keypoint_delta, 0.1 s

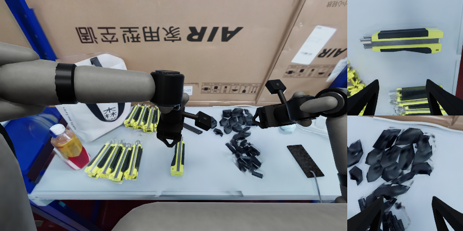R 316 432 409, -13 82 56, 98 2 19, 60. L -2 432 327, 0 100 -1, -15 -1 -99, 56. Base. Camera 550, 1 72 70, 100 -1 0

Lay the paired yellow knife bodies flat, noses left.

R500500500504500501496500499 L500500500501500505499500496 B503500500
